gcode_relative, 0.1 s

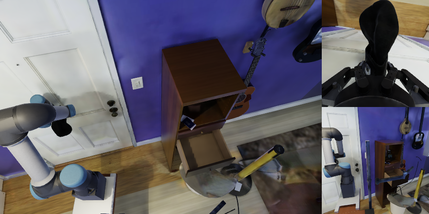R -295 482 14, -9 24 -97, -93 -36 0, 60. Camera 446 -258 1325, 1 51 -86, 100 -1 0

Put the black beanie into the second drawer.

G91 G1 X0.0 Y0.5 Z0.1 A0.0 B0.0 C0.0 S19.6
